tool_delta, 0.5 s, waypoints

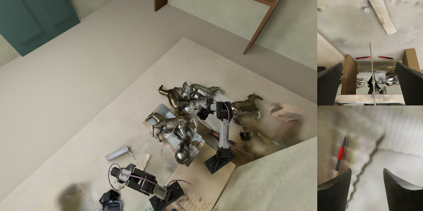R 419 1451 694, -39 90 19, 43 -1 90, 51. L -153 1312 170, 19 97 17, -65 -1 76, 85. Camera 1257, 0 87 49, 100 0 0

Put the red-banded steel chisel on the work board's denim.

R506445516487506535499 L554480544489492458491
